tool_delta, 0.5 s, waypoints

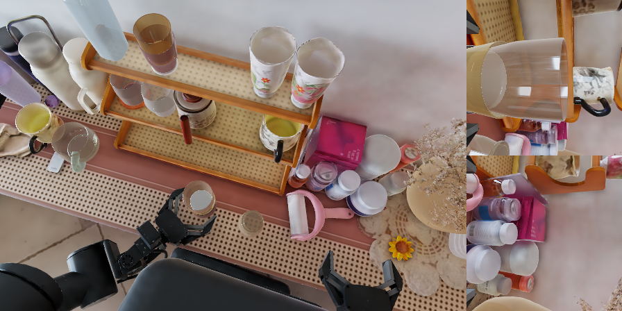R 252 636 10, 15 28 95, 99 -1 -15, 107. L -75 750 128, 73 13 67, 68 0 -74, 89. Camera 814, 0 95 32, 100 0 0

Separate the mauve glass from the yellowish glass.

L497500507501501500460
